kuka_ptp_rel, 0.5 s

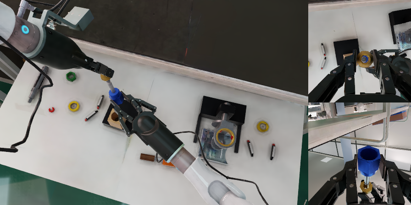R joints 55 -68 -81 64 33 -34 102, 478 166 230, 54 84 1, -84 53 7, 35. L joints -138 53 104 -51 58 84 -89, 512 197 335, 27 -35 -90, -26 -92 29, 29. Camera 232 5 931, 34 7 -94, 20 -98 0

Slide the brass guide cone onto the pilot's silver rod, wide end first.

R: GRIP(0.0)
L: PTP_REL {A1 -0.17, A2 -0.38, A3 2.07, A4 -0.81, A5 -1.48, A6 -1.50, A7 0.44}
L: GRIP(0.0)
